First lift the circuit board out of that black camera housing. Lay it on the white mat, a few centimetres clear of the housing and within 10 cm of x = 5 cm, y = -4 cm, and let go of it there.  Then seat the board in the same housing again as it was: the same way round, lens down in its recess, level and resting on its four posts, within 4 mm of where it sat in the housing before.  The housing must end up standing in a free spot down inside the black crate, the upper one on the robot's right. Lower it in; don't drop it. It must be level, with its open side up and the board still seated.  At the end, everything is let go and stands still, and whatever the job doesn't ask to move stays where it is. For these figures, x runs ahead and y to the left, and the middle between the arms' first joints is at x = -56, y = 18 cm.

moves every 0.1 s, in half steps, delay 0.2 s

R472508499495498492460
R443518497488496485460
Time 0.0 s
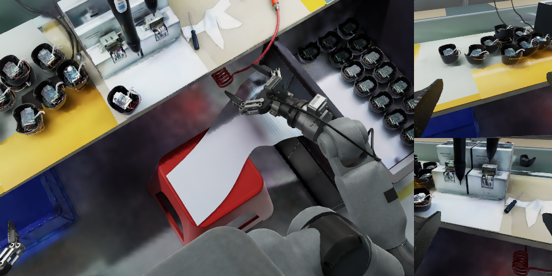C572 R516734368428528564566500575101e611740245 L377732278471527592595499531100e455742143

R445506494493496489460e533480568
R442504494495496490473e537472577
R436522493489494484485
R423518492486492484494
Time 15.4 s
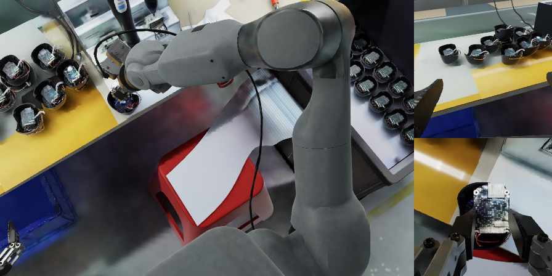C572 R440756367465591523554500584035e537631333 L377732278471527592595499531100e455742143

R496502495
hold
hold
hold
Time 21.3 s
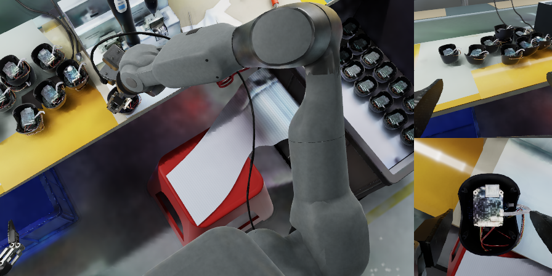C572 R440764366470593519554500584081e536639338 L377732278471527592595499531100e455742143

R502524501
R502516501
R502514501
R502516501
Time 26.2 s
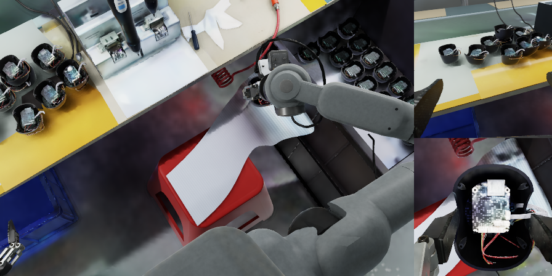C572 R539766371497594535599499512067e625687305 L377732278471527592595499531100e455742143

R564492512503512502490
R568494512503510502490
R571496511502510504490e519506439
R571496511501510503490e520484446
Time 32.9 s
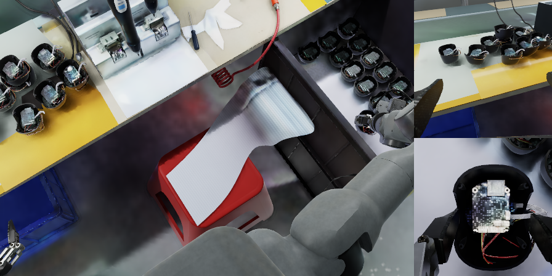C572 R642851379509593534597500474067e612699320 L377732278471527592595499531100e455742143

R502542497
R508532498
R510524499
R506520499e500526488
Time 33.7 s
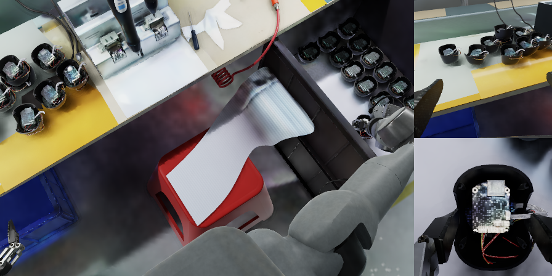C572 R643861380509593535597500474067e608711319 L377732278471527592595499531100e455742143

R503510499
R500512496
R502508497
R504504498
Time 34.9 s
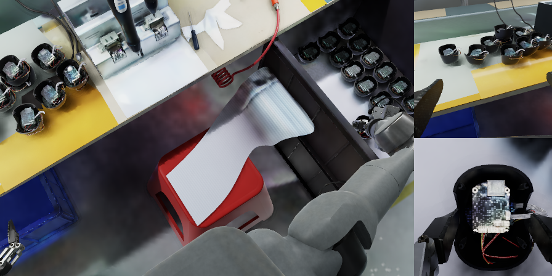C572 R643863380509593535597500474067e608714317 L377732278471527592595499531100e455742143

R500502496
R500502496
R500502496
R500502496
R500502496500500500521
R500502496500500500521
R501502494500500500518
R499502497500500500506
hold
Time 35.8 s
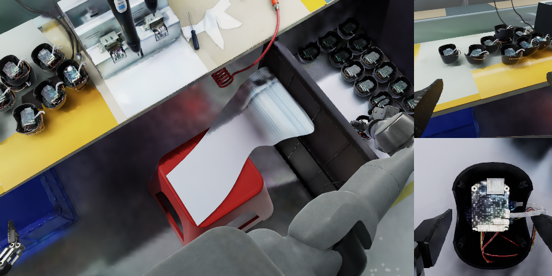C572 R643864380509593535597500474087e609714317 L377732278471527592595499531100e455742143

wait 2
R500466500
R500432500
R502396504
R492388497
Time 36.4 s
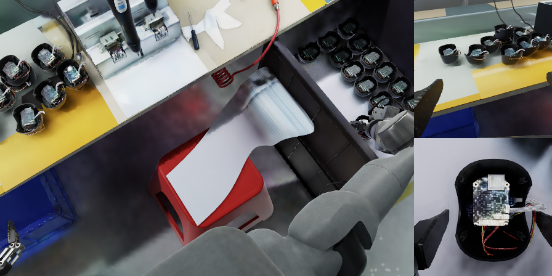C572 R645854380510593535597499474087e613703316 L377732278471527592595499531100e455742143

R487382499
R482382498
R483392501
R485402502
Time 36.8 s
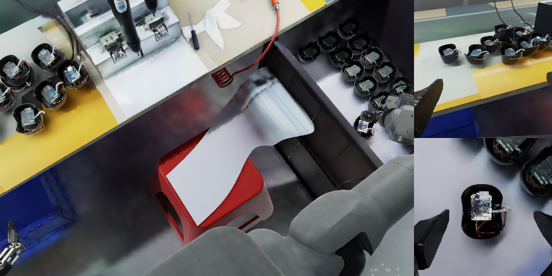C572 R645834379511593535597498474087e621685312 L377732278471527592595499531100e455742143

R486446503
R491482504
R492502497
hold
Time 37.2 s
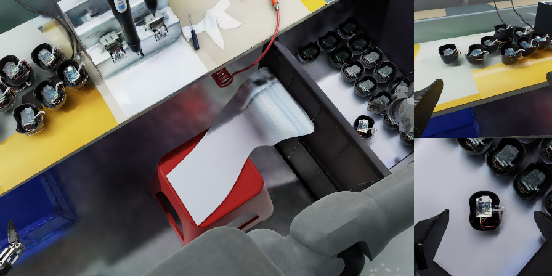C572 R644821380510593535596500474087e625673305 L377732278471527592595499531100e455742143

hold
hold
hold
hold
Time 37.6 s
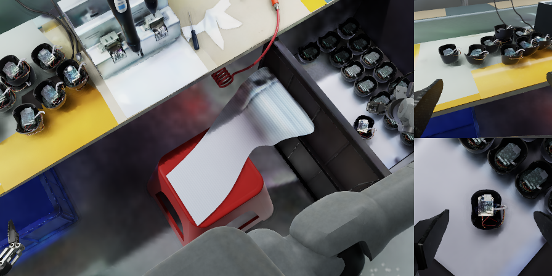C572 R644821380509593535597500474087e625674305 L377732278471527592595499531100e455742143

hold
hold
hold
hold
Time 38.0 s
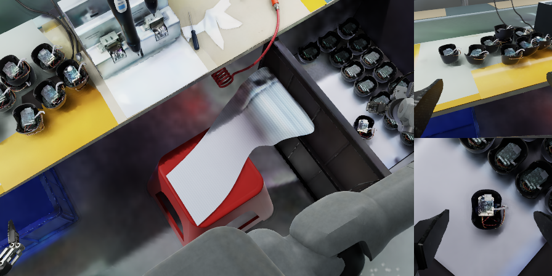C572 R643821380509593535597500474087e625674305 L377732278471527592595499531100e455742143

hold
hold
hold
hold
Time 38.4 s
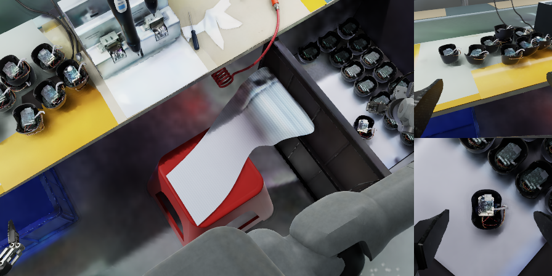C572 R643821380509593535597500474087e625674305 L377732278471527592595499531100e455742143

done
